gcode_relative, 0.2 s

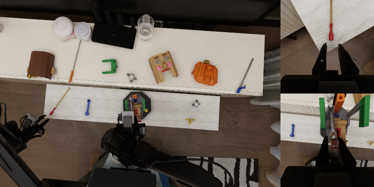R 317 0 161, 61 6 -79, 9 -100 0, 18. L 255 481 -94, 59 -34 -73, -49 -87 1, 26. Camera 384 -34 870, 5 1 -100, 8 -100 -1

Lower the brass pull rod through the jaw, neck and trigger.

T1 G91 G1 X0.0 Y0.0 Z0.0 A0.0 B0.0 C0.0 S17.7
T2 G91 G1 X2.6 Y-1.5 Z-3.5 A0.0 B0.0 C0.0 S26.5
